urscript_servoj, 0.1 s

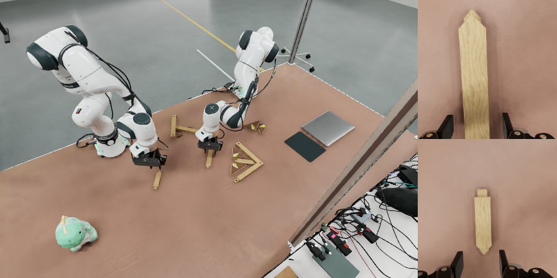R joints 48 -12 -25 -163 -11 152 69, 323 -373 101, 0 0 -100, -60 -80 0, 45. L joints -35 44 -28 -101 28 137 -36, 333 -35 15, -2 0 -100, -65 -76 2, 59. Camera 1061 -512 1104, -56 36 -75, 53 85 1
servoj([0.8294, -0.2149, -0.4407, -2.8485, -0.1926, 2.6511, 1.2127]) # right
rq_move(126) # right
servoj([-0.6082, 0.7758, -0.4805, -1.7579, 0.4852, 2.3994, -0.6243]) # left
rq_move(88) # left

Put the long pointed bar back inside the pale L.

rq_move(127) # right
servoj([-0.6180, 0.7756, -0.4729, -1.7543, 0.5076, 2.3998, -0.6579]) # left
rq_move(87) # left
